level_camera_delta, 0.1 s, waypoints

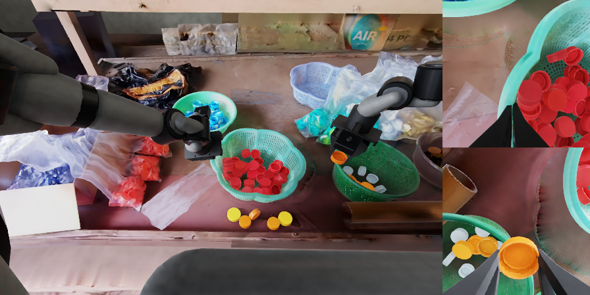R 311 428 383, -11 99 -12, -77 -1 64, 35. L -21 478 440, 32 83 45, 95 -30 -12, 1. Base. Camera 565, 0 72 69, 100 0 0

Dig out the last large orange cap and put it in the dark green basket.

R520500500501499500496 L501500500500502500499 B500500500
